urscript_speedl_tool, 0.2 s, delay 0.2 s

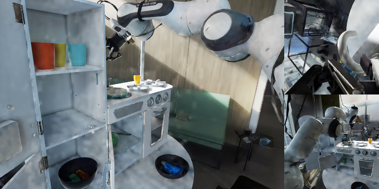R -215 53 926, -67 71 22, 71 70 -9, 45. Camera 677, 1 26 96, 100 -4 0

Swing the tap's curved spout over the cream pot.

speedl(in_tool([-0.002, 0.013, 0.060, 0.00, 0.00, 0.00]), a=5)
rq_move(121)
